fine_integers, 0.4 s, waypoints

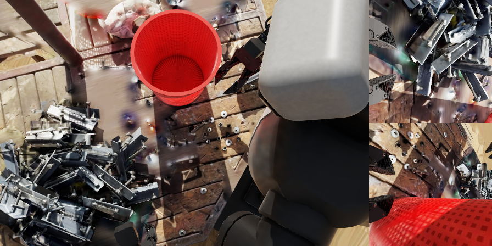R 219 -132 80, 26 73 -63, 95 -30 5, 35. L 217 380 109, 37 -25 -89, -62 -78 -4, 45. Camera 160 203 1162, 9 -16 -98, -86 -51 0
21850,-13177,8023,-19793,-14828,-9844,3529,21733,37969,10860,27791,-9797,6754,4528

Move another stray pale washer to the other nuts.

24187,-17544,9798,-18579,-15054,-10776,5522,17262,35837,8759,27720,-11339,4940,3903
